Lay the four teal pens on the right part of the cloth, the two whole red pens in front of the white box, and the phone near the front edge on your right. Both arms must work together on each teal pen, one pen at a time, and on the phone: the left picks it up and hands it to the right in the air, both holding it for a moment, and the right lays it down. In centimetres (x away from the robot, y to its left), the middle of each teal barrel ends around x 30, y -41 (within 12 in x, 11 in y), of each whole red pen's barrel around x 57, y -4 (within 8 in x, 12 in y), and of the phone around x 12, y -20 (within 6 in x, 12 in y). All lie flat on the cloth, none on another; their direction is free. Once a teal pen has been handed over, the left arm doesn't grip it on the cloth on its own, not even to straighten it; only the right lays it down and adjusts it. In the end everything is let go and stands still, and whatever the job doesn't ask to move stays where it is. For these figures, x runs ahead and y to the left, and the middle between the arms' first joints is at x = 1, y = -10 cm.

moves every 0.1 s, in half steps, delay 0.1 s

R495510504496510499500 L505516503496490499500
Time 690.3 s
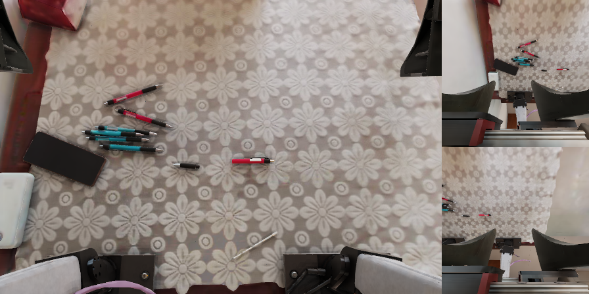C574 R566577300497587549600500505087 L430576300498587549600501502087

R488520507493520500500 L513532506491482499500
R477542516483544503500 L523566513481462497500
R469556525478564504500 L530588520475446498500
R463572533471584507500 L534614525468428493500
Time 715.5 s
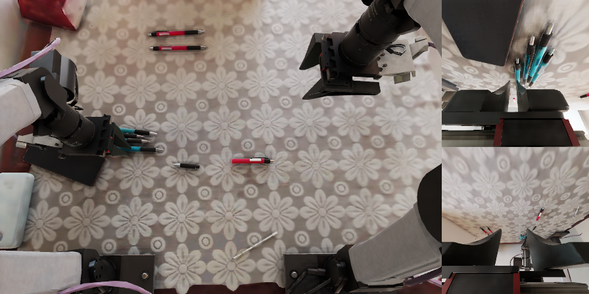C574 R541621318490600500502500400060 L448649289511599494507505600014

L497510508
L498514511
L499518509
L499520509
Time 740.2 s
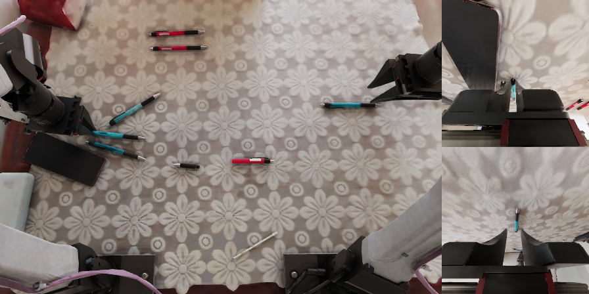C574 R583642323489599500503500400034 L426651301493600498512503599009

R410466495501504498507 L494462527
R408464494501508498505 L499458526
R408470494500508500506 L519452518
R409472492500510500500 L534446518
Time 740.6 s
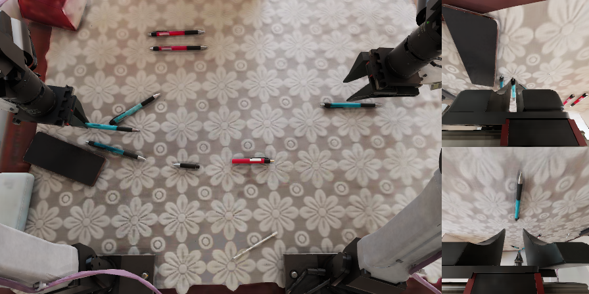C574 R568637323490599500506501400043 L424644304492600498512503599009

R410472491500510500506 L577446525503498492492
R410472491500510500500 L617444537507496490492
R410470491499510502506 L646452544509492487492
R410472491499510502500 L659460546508486481492
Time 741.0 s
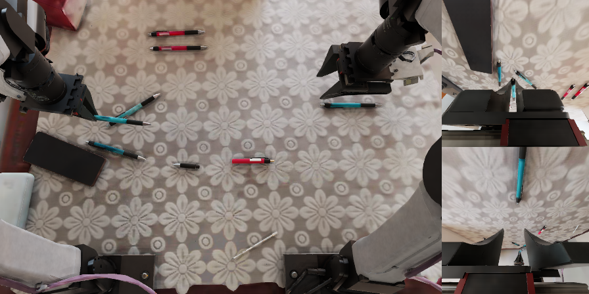C574 R552633323490600501506502400049 L434637306492600495514506599009

R412472492500510500506 L664466542506482477492
R412470494500510500500 L668474540502480475492
R412468499502510501506 L670484537498478474492
R411468508504510501500 L671492532493478474492
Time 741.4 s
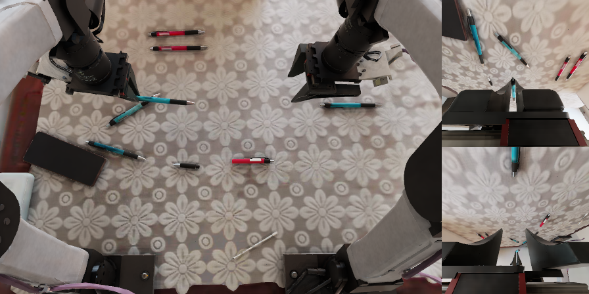C574 R537631321490600498506498400056 L458630314497600501512499599009

R412470513507510500500 L661494528492480476492
R413478512504510501500 L651492526492480476492
R416488511503510499500 L619496517492484480492
R415500513502510501500 L594500510491486482492
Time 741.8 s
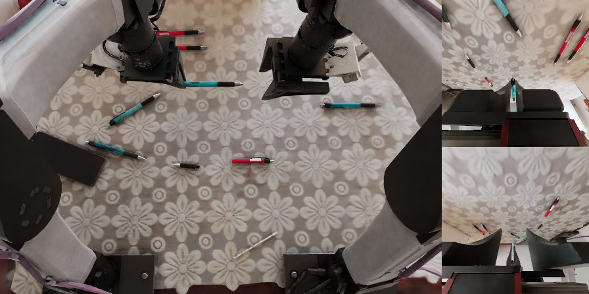C574 R521627321490599501505501400059 L481628319505600502506497600009

R422512513498508499500 L560506499490490486492
R430518508496508499500 L541508496491492489492
R457514510497508498500 L532510492489496491492
R482508509498508499500 L530510491491498492492
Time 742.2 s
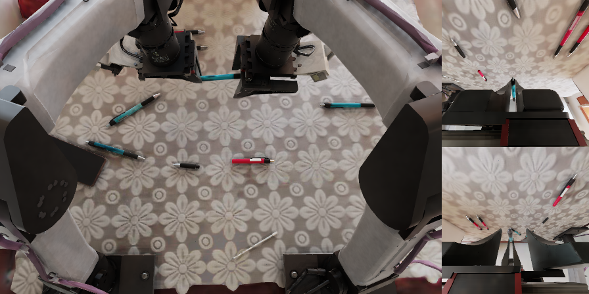C574 R508627321489599501505502400059 L487627321508600503500497600009

R495506511498508499500 L530512491491500492492
R499508509498506499500 L528512490491502492492
R499508509 L524510492493502493492
R500508507 L515504496496500495492
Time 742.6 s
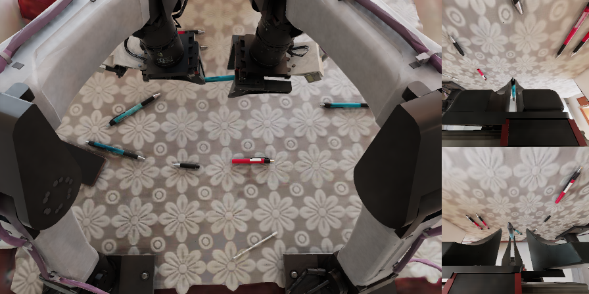C574 R507627322489599501503502400059 L489628320509600500500500600009

R500508507 L507498497
R501504506
hold
hold
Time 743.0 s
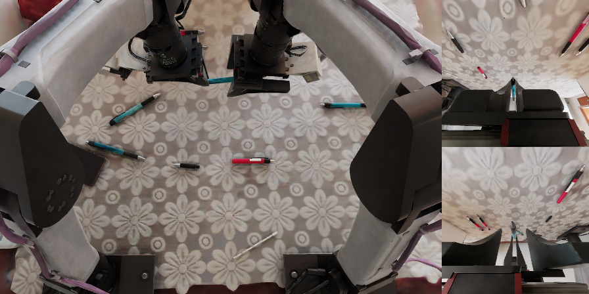C574 R507628323490599501502501400059 L490629320511599499500501600009

hold
R502498501500500500476
R502494501500500500476
R502494501501500498460
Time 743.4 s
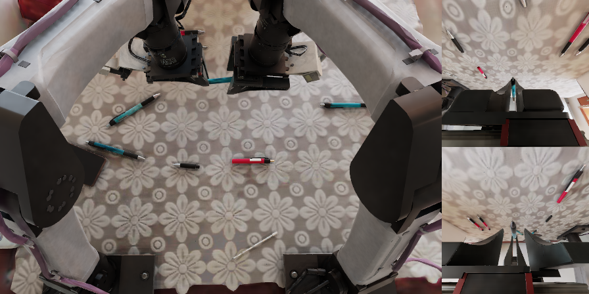C574 R507627323490599501502501400043 L490629320511599499500501600009

R499496502501500498463
R500498500500500500475
R502500501500500500491
R501500503501500498492
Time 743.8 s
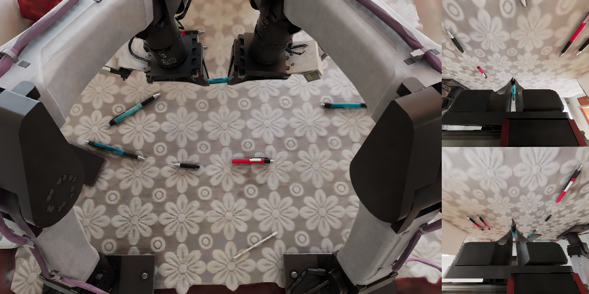C574 R507627322490599500502500400009 L491628320511599499500501600009

R501500503501500498492
hold
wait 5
L500500500500500500515
L500500500500500500515
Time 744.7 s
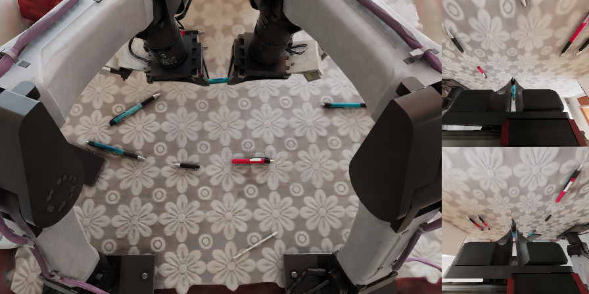C574 R507627322490600500502500400009 L491628320511599499500501600010

L500500500500500500512
hold
R497500498
R497500498
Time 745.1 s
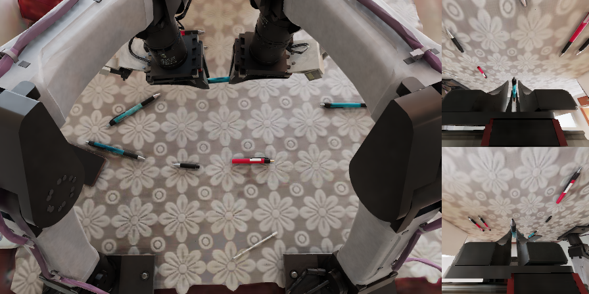C574 R508627323492600501501501400009 L491628320511599499500501600023

R524504497 L476488496
R548508496 L454476493500502500500
R592518484497498508492 L417488473500512500500
R628522474499498512492 L383502456503520499500
R643514463503494514492 L366522437503526499500
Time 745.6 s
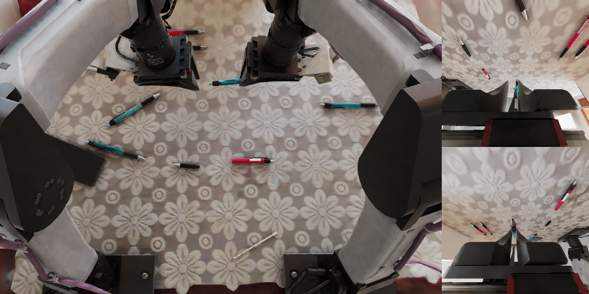C574 R517631323491600499498499400009 L483627317511599497501503600023

R639506458505490518492 L367532433503532499500
R632508453507486519492 L367536429501536498500
R630514452507484519492 L370536428501540498500
R628516453507482519492 L370536428503542499500
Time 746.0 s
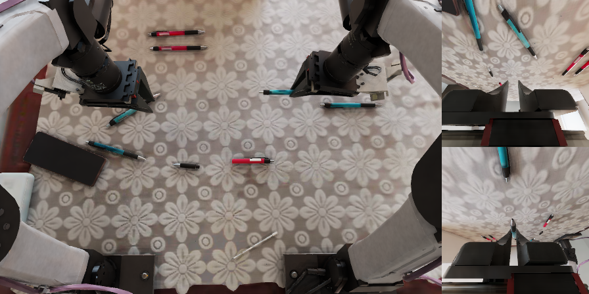C574 R543636319485599499494498400009 L460632307511599495510504599023

R626516454507482519492 L373536427503542499500
R623518457508482520492 L392538435503538499500
R616528455505482518492 L410542445503536499500
R584544460502482516492 L446552462502530501500
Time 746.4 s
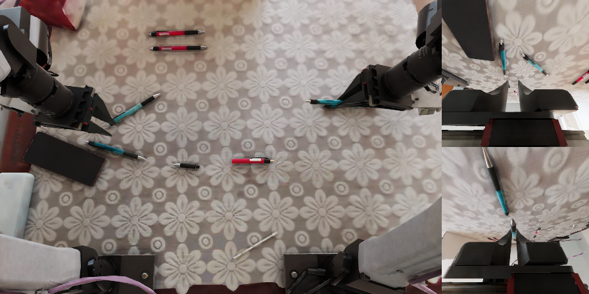C574 R567639314478597502494500400009 L440638298512599494523503597023

R559546472503482514492 L469558474502522501500
R532544485505484511492 L487546479499514502500
R516546494507488507492 L492532480494508501500
R507540497508492506492 L492522483493504500500
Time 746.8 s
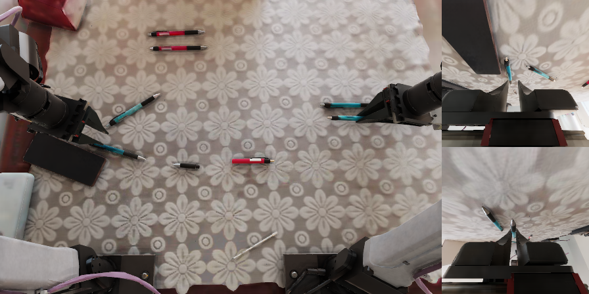C574 R578647310473596499499498400009 L436643296512599497532499595023

R495534489503494507492 L493520486494502501500
R489526481499496509492 L492520487494502501500
R487518479497498508492 L492520487493500500500
R488510482497498508492 L493516488494500501500
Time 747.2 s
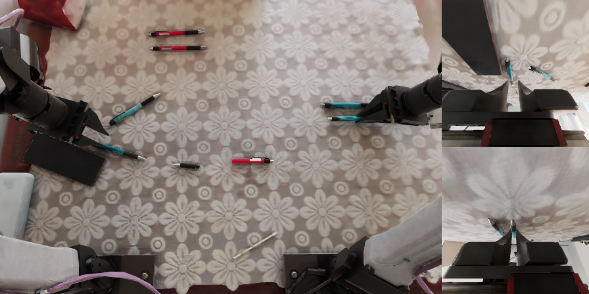C574 R579651311473596501501501400009 L436644295512599497533499594023

R489508483498498506492 L494512491
R491508484498498506492 L496506495
R489508483498498506492
R492506487500498507492
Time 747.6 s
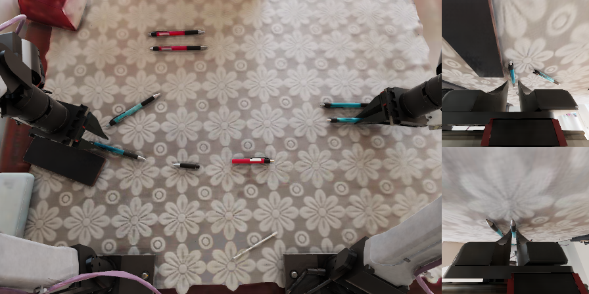C574 R579651310473596500501501400009 L435646294511599495533501594023

R496504492
R498502496
R498502496
hold
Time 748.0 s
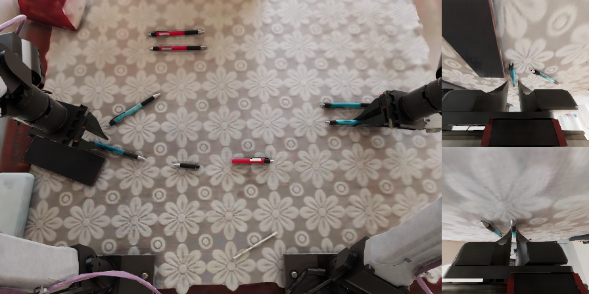C574 R578652310470595501501501400009 L435646294511599495533501594023

hold
hold
hold
hold
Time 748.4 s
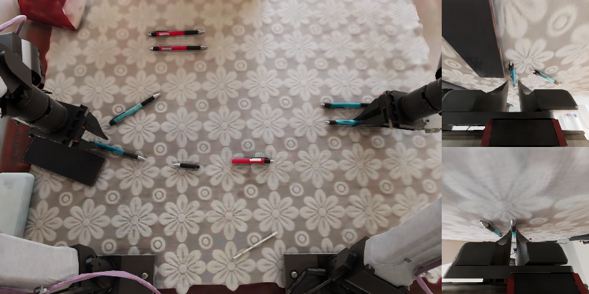C574 R578652310469595501501502400009 L435646294511599495533501594023

R501500498498500499526 L500504493498494499500
R501500498498500499526 L497510486498488499500
R503500499499500497519 L498514489498490499500
R503500502 L501514498500492500500
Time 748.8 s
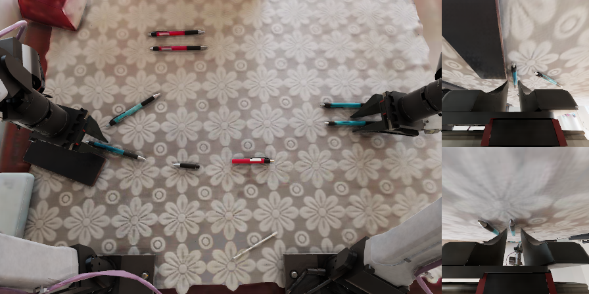C574 R577652309468595501501501400033 L434648292512599494532502595023

R507486512 L502514508
R508474520 L503518507
R510460521 L503518507
R512448525 L504512505
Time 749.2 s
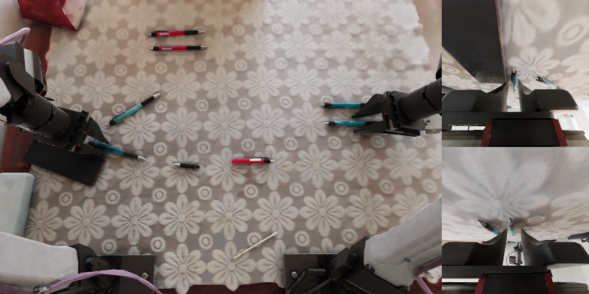C574 R578651309469595499502500400033 L434650293511599495530502595023

R506444523 L504506505
R506440523507502497500 L504502505
R507448526509502497500 L504500505
R507458526511502498500 L504500505
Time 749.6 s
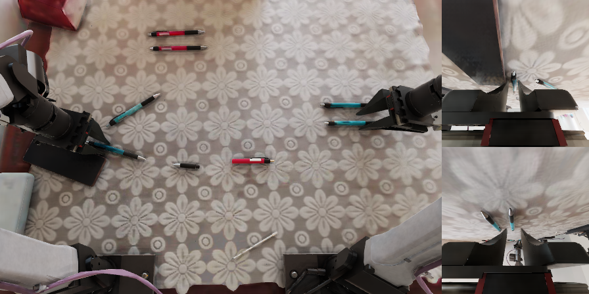C574 R578647309469595496502497400033 L434652293511599494530502595023

R505462525511502498500 L504500505
R503464524511502498500 L504500505
R503464524511502498500 L504500505
R503466524511502498500 L504500505
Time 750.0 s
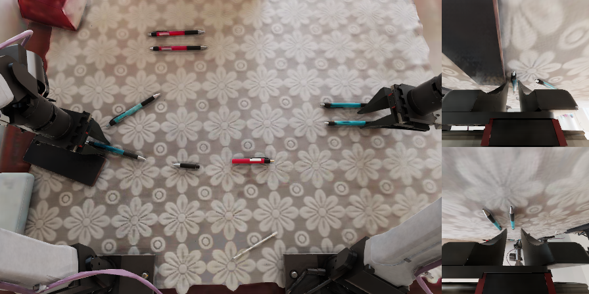C574 R579646309469595497502497400033 L434652293511599494530502595023

R501470520509502497500 L504500505
R501476513508502498500 L504500505
R497486508 L504500505
R495494504 L504500505
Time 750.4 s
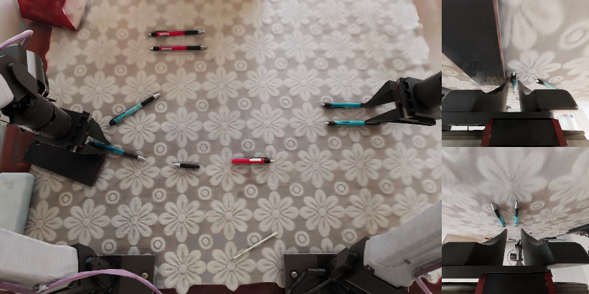C574 R580642311471596501501501400033 L434652293511599494530502595023

R496498502 L504500505
L504500505
L504500505
L504500505
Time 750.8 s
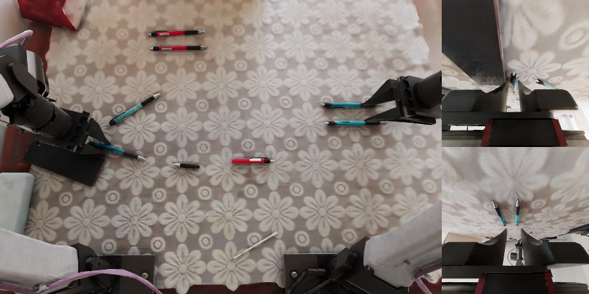C574 R579642312471596501501502400033 L434652293512599494529502596023

L502500504
L502500504500498500477
L502500504500498500477
L502500501500500500491
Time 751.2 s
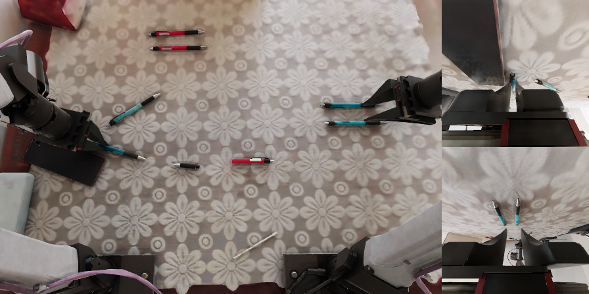C574 R579642312471596501501502400033 L434652293512599495529502596009

L501500503500500500492
R478496504499500497500 L501500503500500500492
R457490507499500494500
R430482511498500492507 L498478518
R417482505496502492507 L497456534
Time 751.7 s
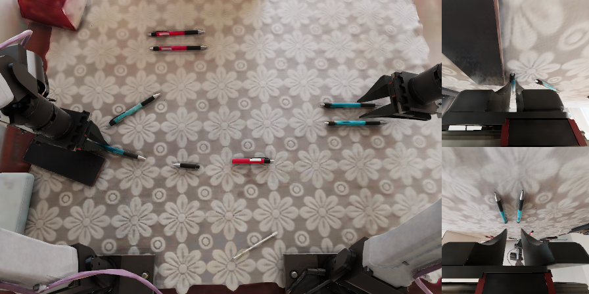C574 R575639314472596502503503400034 L434652293512599494528502596009

R412490499494506491508 L505436539
R415496498492508490505 L516426537508502503492
R416498499491510489507 L550424536508498503492
R418498501492510487500 L579416543508492503492
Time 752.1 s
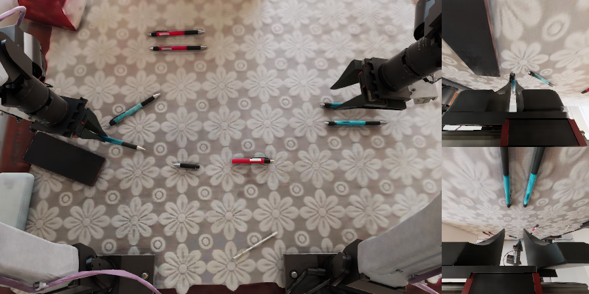C574 R559634317475597503505505400044 L436645297512599491528506596009

R420498502490510486506 L607424557512484503492
R422496506493510486500 L621436564513476502492
R425492512494510484507 L631446563512470501492
R426484518498512484505 L635450561508468498492
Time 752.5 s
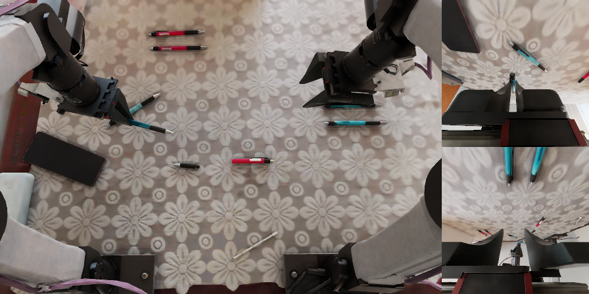C574 R542632318480598501506502400052 L454637304510599493526505597009

R425486519498512484507 L636458559505466496492
R424494517497512486500 L635466557501464496492
R424504517497510486500 L627468551501466496492
R425518515494510487500 L617468549501468496492
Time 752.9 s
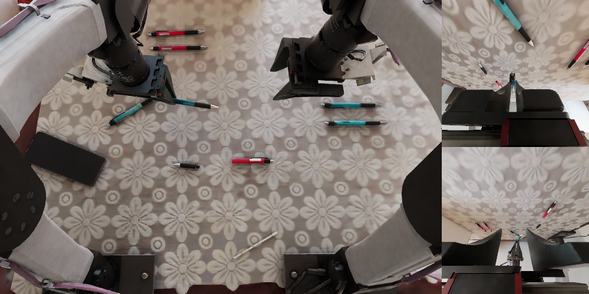C574 R526625321484599504506505400059 L476633313509600496514503599009

R427534512491510489500 L588472537501474496492
R427542509489510491500 L565476529502478497492
R435542507489510491500 L535478516502486497492
R440540508491510492500 L518480509502492497492
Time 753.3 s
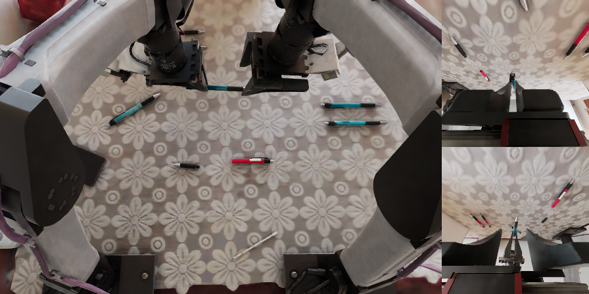C574 R511624322486599504506505400059 L490631319510600497503503600009

R468538508492510490500 L507482504
R493538507494508491500 L505484503
R510536507494506491500 L506484502
R514536504492504490500 L506484502
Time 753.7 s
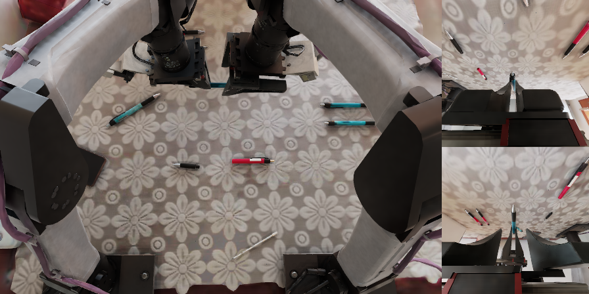C574 R504625322486599504503504400059 L491631319510599497500503600009

R512536503492504490500 L506486502
R511536505494504491500 L504490501
R511530502494502494500 L503492499
R509518501496502495500 L504494498
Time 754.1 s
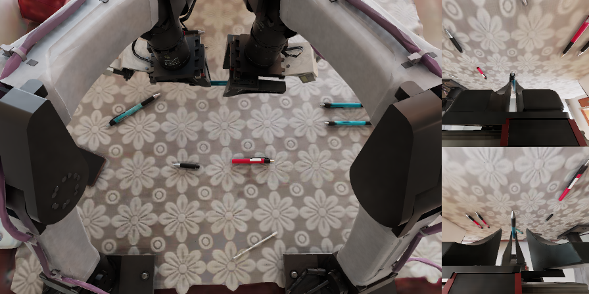C574 R505628322489599502502502400059 L491630320510599498500502600009

R506512499 L503496499
R503508499 L503496499
R502504497 L501496498
R502504497
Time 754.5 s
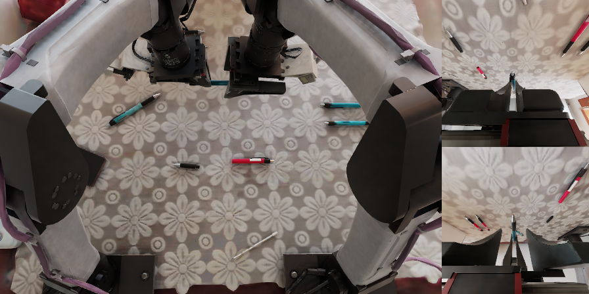C574 R505629322490600501502501400059 L491629320510599498500502600009

R502504497
R501504496
R501504496
R501504496
R502504497
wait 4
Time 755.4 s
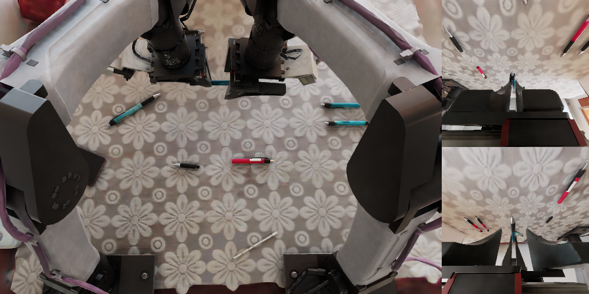C574 R506630322491600500502501400059 L492629320510599498500502600009

hold
R499498502500498500460
R499498502500498500460
R499498502500500500460
R499498502500500500479
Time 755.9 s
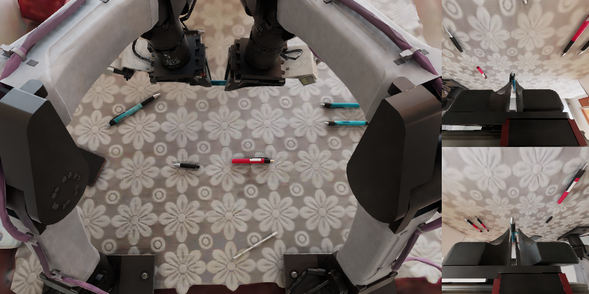C574 R506630322491600500502501400015 L492629320510599498500502600009

R497498501500498500491
R499498502502498501491
R498498503502500501491
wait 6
L500500500500498500519
L500500500500498500519
L500500500500498500515
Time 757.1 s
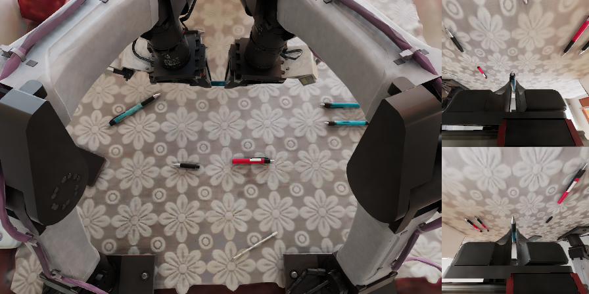C574 R506630322491600500502501400009 L492629320510599498500502600019

L498506499
L498510499
L498510499
R529502500 L477496499
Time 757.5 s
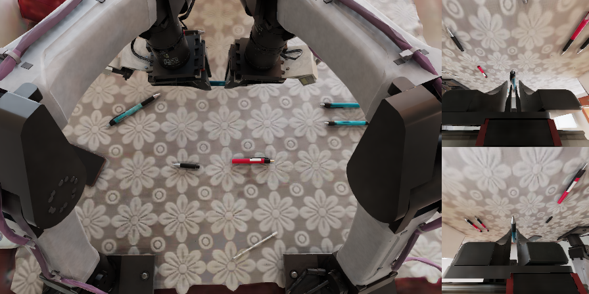C574 R506630322491600500502501400009 L492628320511599499500501600027

R556508499 L453484498497494501500
R603516479 L413498490500478500500
R634512462 L375512486501464498500
R647498449505494503491 L355528483503454499500
